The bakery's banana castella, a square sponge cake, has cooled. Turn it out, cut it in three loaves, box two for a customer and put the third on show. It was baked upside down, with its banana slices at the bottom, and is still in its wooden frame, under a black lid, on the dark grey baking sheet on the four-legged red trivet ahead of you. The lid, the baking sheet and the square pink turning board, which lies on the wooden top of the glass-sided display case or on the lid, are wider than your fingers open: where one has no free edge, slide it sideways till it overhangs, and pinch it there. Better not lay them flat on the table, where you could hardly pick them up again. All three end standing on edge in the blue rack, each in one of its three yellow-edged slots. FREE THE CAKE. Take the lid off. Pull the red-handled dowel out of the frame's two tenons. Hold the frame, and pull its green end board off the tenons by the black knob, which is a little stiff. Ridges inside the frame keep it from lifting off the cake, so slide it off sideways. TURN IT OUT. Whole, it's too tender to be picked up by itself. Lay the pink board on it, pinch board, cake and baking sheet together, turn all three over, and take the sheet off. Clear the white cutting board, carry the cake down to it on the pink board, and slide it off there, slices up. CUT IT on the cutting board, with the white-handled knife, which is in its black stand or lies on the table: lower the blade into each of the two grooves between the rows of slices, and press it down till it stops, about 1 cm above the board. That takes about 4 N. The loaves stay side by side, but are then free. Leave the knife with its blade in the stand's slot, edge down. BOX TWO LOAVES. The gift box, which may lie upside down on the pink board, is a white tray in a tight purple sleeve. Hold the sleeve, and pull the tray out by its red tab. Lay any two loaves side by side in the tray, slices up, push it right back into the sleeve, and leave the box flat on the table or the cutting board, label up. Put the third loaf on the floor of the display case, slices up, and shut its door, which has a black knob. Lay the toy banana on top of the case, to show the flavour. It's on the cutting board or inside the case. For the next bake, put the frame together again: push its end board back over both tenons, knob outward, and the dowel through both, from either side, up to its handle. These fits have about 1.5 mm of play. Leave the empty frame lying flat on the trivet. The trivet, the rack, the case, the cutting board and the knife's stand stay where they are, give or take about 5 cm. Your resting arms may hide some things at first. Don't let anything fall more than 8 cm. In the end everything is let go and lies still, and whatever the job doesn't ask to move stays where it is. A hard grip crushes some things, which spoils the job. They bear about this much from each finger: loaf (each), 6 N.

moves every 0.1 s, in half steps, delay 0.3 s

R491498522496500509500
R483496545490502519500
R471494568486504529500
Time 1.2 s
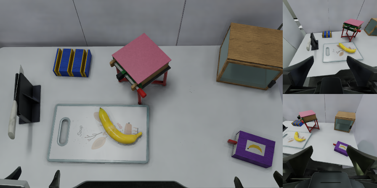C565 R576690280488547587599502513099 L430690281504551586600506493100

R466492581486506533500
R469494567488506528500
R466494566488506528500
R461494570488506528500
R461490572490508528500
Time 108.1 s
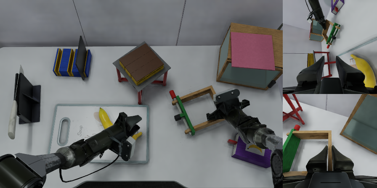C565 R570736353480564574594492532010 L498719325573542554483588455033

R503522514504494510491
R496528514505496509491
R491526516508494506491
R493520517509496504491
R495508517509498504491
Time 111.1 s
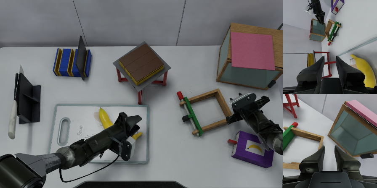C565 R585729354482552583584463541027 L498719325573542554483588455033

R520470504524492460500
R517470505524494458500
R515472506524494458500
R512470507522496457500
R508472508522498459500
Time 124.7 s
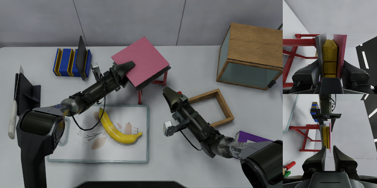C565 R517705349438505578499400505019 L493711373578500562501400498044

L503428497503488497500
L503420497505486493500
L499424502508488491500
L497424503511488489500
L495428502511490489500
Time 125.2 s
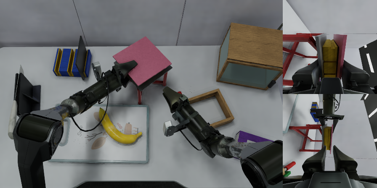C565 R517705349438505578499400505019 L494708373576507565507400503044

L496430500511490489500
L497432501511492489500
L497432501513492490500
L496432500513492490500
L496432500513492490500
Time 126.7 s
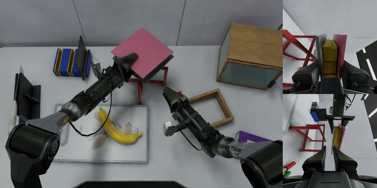C565 R517705349438505578499400505019 L495697373568505574505400503044

hold
hold
hold
L499500502506500507500
L499500502513500514500
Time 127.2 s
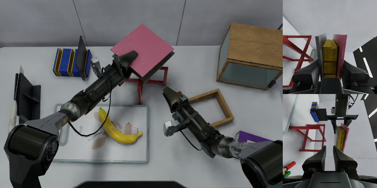C565 R517705349438505578499400505019 L495693373568501573503400499044

L499500502529498530500
L499500502541498541500
L499500502557498559500
L499500502570496571500
L502500501584496584500
L502500501592496591500
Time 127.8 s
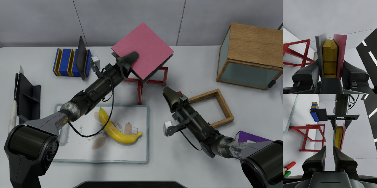C565 R517705349438505578499400505019 L495693373568501574519403483044

L501502503594496596500
L501502503596496597500
L501504503595494599500
L499506502595494599500
L499506502595494599500
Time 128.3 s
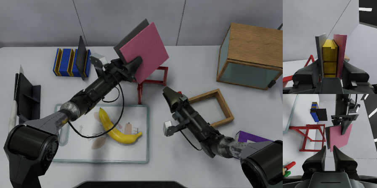C565 R517705349438505578499400505019 L495692373569498573561447441044

L498504504595494599500
L498504504595494599500
L498502504595494599500
L498502504587494591500
L498502504581496585500
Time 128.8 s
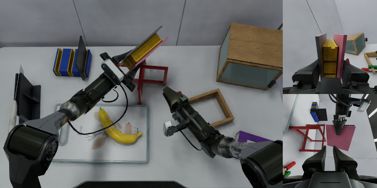C565 R517705349438505578499400505019 L495691372571497571566540436044

L499502502567496572500
L499502502557496561500
L499502502540496543500
L498504504528498531500
L492532503514504517500
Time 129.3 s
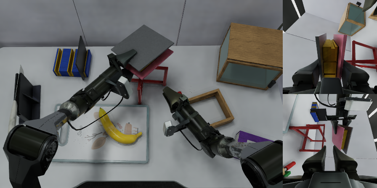C565 R517705349438505578499400505019 L496691372573498569516598486044

L487560501505512509500
L487576499498516504500
L488584497497516503500
L495574496495510502500
L500560496496506500500
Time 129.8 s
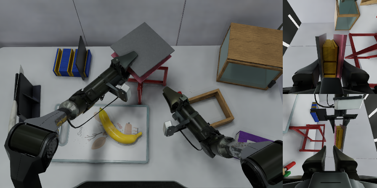C565 R517705349438505578499400505019 L495694372575498566499600504044

L502552496
L501552498
L499540497
L498526499
L497516501
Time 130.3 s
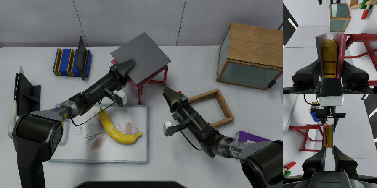C565 R517705349438505578499400505019 L494706371579499562498600504044

L496516500
L496516500496500498528
L498514499496500498528
L498516499496500500517
L498530499491500505500
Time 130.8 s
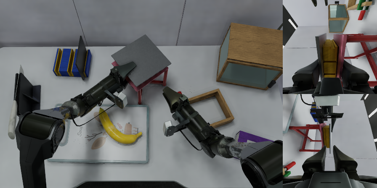C565 R517705349438505578499400505019 L494708371579499561498600504050

L497532501491498507500
L498532499491498507500
L498526499491500505500
L498520499494500504500
L501512498
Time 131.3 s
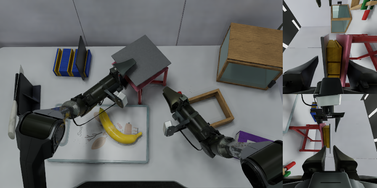C565 R517705349438505578499400505019 L494707371579496561501600506071

L483506484497498503500
L467502471496496505500
L453496458494498508500
L447488456496502509500
L452482456499500508500
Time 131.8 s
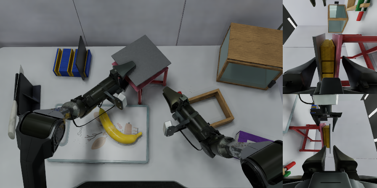C565 R517705349438505578499400505019 L492711370578501562498600501071

L456482455498498506500
L473474462501490503479
L485464468504484502479
L498456473505476498465
L504450476506472496474
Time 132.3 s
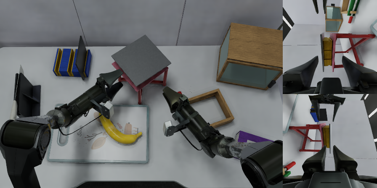C565 R517705349438505578499400505019 L482710361577508564493600496067

L503448477506472496487
L499452478506472496500
L497466486505482498500
L499480493505490498500
L498488499
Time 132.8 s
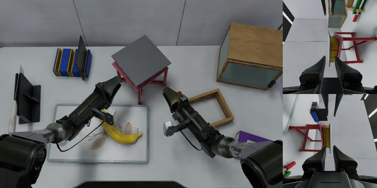C565 R517705349438505578499400505019 L481703355566507575494600496027

L503488499
L503488499
L503488499
L503488499
L503490499
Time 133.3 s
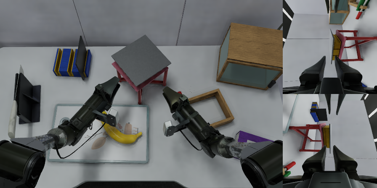C565 R517705349438505578499400505019 L481701354561506579495600496027

L503492499
L502494501
hold
hold
hold
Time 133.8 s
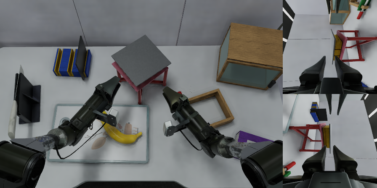C565 R517705349438505578499400505019 L481700354561505579495600498027

L508510512
L515524526500498500500
L523526534
L524524536501496498500
L522514535503498497500
L521508533
L519504532503500497500
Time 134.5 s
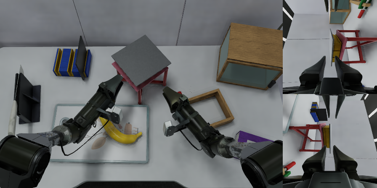C565 R517705349438505578499400505019 L483702357560504580496600498027

L521504533503500497500
L514506523
L508506512
L504506506
L503508503
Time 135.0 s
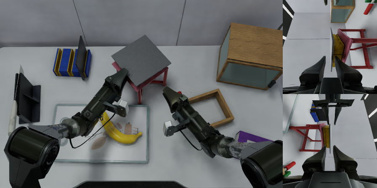C565 R517705349438505578499400505019 L487702364560500580498600501027

L503506503500500500474
L501506503499500502474
L501504503500500500488
hold
hold
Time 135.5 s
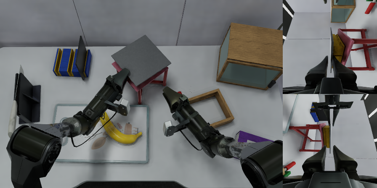C565 R517705349438505578499400505019 L488703364560500580498600501009

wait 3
L500482500
L500468500
L498456499
L500444500
L486450507496496490496
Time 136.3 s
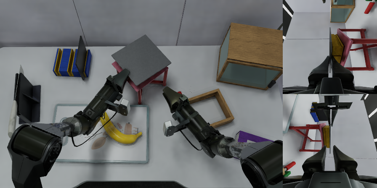C565 R517705349438505578499400505019 L488703365560501580498600501005

L472462514491492481496
L453470524484488471496
L437472530480484465496
L424468531480480461496
L420466529479478456496
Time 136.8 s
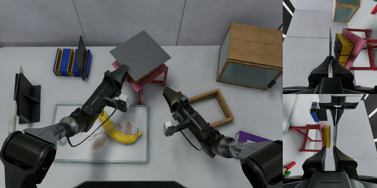C565 R517705349438505578499400505019 L487697366558501581502600497005

L420468525479478456496
L419472522479478456496
L417476517479478456496
L414478513479478456496
L414482509480478455496
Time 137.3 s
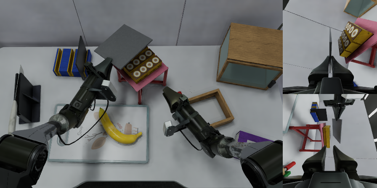C565 R517705349438505578499400505019 L473694372546501589529594484005

L415488505480478455496
L415492501482478455496
L416494499482478455496
L416496497482478455496
L419498496482478455496
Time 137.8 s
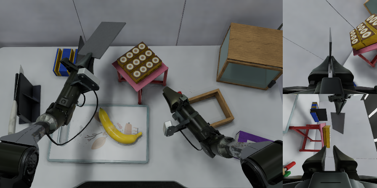C565 R517705349438505578499400505019 L456692375532503595557579478005

L424502494482478455496
L427506493482478455496
L436514492482478455496
L442520493482480455496
L452528490480482455496
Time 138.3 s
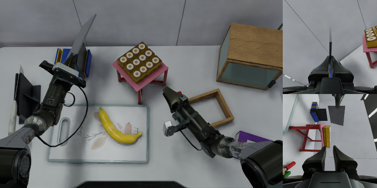C565 R517705349438505578499400505019 L441693375518509598581555480005

L460530492481482457496
L473524491487488470496
L482524492489490476496
L483524493489490476496
L484524496488492477496
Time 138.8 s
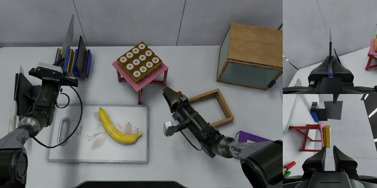C565 R517705349438505578499400505019 L431698374509518598595527487005

L484524496489492480496
L485522494490492483496
L489518495492494483496
L490520493492494483496
L490518493493494486496
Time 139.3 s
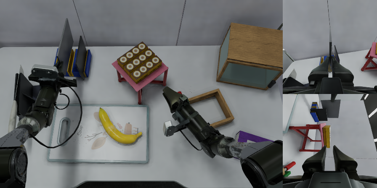C565 R517705349438505578499400505019 L429703373506524597599512491005

L492512494495496491496
L492508494
L493504497
L493504497
L495502496
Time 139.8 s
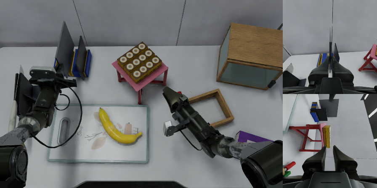C565 R517705349438505578499400505019 L428706373505527596600503494005

L493502495
L495502496
hold
hold
hold
hold
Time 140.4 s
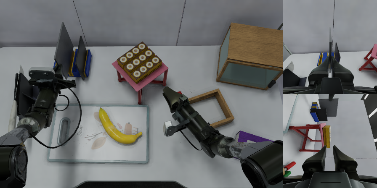C565 R517705349438505578499400505019 L427707372505528596600502495005

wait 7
R496504498490498504500 L496508520
R493508497477498508500 L494518541
R488516497465496511500 L493524553
R484520496458496512500 L491528557
R480520496455496514508 L494530541
R478520495453496515508 L495530526
R476520494453498515505 L500528515
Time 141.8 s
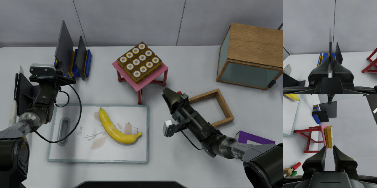C565 R517706348437510577503401514019 L427709377505528596600502495005

R475518494453498515500 L500526511
R473516491453500515507 L500528511506500502496
R472516490453500515506 L501532509506498502496
R468514489451500512500 L499544506
R466514488451502512500 L498554506
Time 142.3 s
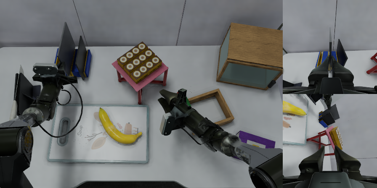C565 R513710347434528570514414548029 L426717381505530595600501494005

R462514486452506510507 L498540504
R461514485452510510507 L499522502
R454516485455514509500 L499506502
R451518483455518509500
R446522479456522505510
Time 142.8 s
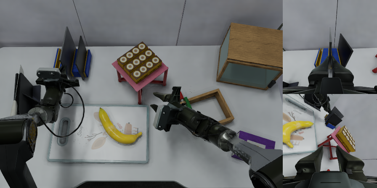C565 R507713344432543559524437574038 L425725382504529596600502495005

R443526476457526504510
R440526472460530502505
R439526470462534503500
R438528467464538502500
R439530465466540503500
